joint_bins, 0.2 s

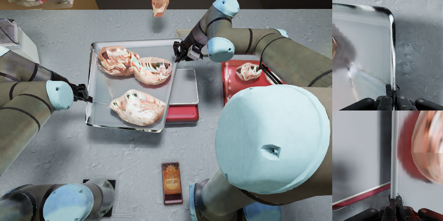R joints 88 -74 102 -124 -64 11, 592 -53 164, 9 45 -89, 17 87 45, 3. L joints 92 -101 129 -121 -115 -5, 377 321 171, 6 -41 -91, -12 90 -41, 5. Camera 80 -11 767, 39 1 -92, 1 -100 -1

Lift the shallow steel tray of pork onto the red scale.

110 126 132 135 130 108 1 100 123 138 111 131 98 0
